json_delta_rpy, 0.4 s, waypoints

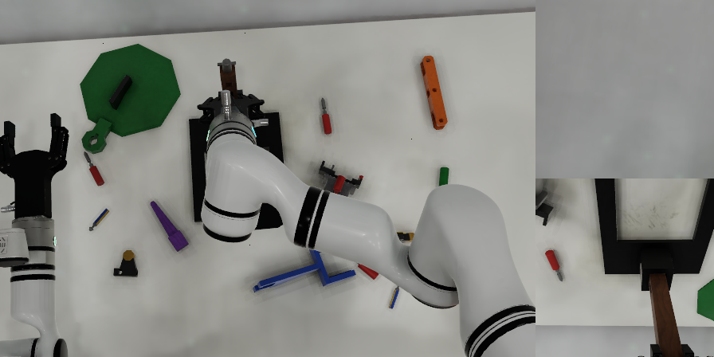R 502 14 160, 66 0 -75, 0 100 0, 20. L 489 300 148, 100 2 -1, 2 -99 14, 62. Camera 111 -3 1038, 29 -3 -96, -9 -100 0

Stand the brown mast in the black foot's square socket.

{"right": {"position": {"x": 0.3, "y": 0.3, "z": -20.0}, "rotation": {"roll": 0.0, "pitch": -0.3, "yaw": 0.0}, "grip": 0.00}}
